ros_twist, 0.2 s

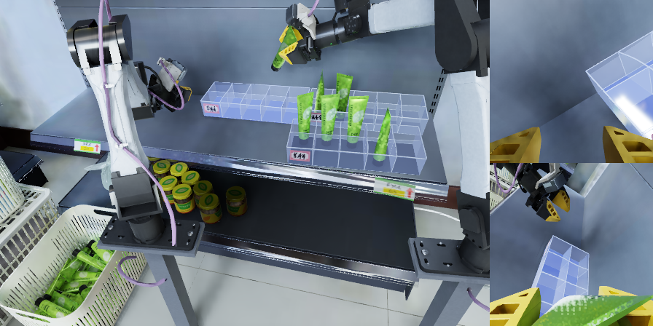R 433 63 683, 17 94 -31, 85 2 52, 35. L 478 372 549, 92 -35 -20, -40 -82 -40, 39. Camera -416 1 1016, 75 17 -64, 16 -98 -8

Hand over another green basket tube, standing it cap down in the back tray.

right_twist: {linear: {x: 0.002, y: -0.012, z: 0.017}, angular: {x: 0.01, y: 0.00, z: -0.05}}
right_gripper: {position: 0.000}
left_twist: {linear: {x: -0.022, y: 0.086, z: -0.015}, angular: {x: -0.02, y: 0.11, z: 0.23}}
left_gripper: {position: 0.038}
